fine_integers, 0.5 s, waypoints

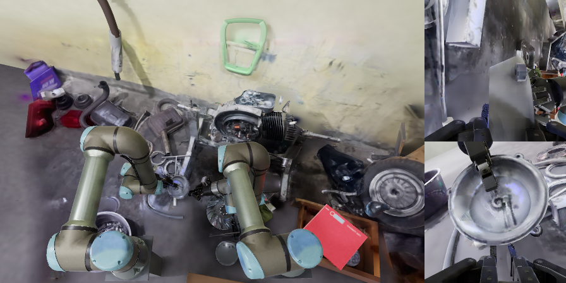R 402 114 78, 3 84 -54, 90 -26 -36, 17. L 432 213 120, -12 -82 -55, -6 -55 83, 35. Camera -114 -8 1547, 52 -1 -85, -1 -100 0
40243,11400,7827,-18984,-11561,-6685,1677,43218,21331,12029,21560,-1375,-897,3511

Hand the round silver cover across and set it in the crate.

36104,13448,13229,-18524,-6971,-5579,4083,39522,23301,16373,19856,-1808,-1409,31
